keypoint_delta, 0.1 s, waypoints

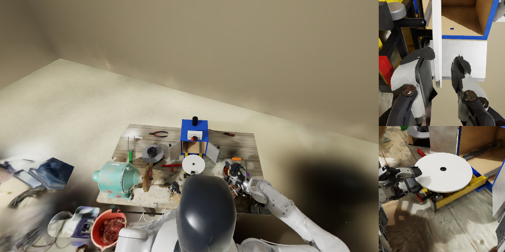R 199 905 438, -82 15 55, 56 -1 83, 119. L 44 1014 462, 9 7 99, 0 -100 7, 17. Camera 1106, 2 76 65, 100 -2 0

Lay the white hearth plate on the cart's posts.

R500499501498503494502501503 L500501500501498500500507499
